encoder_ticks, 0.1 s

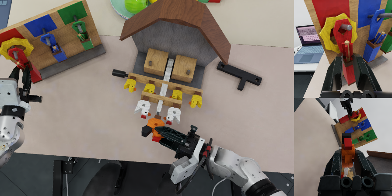R joints -21 -90 39 -22 3 -42 -6, 220 -70 158, 37 92 -13, 53 -10 84, 18. L joints -55 104 -76 -23 -89 -23 27, 349 273 170, 98 7 -17, 5 -99 -10, 16. Camera 141 -49 820, 24 2 -97, 7 -100 0
1812,1022,2488,1799,2087,1573,1976,18,1425,3236,1178,1791,1039,1786,2360,16

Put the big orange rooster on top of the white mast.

1804,1032,2489,1808,2082,1570,1983,0,1442,3270,1164,1750,1048,1762,2368,17
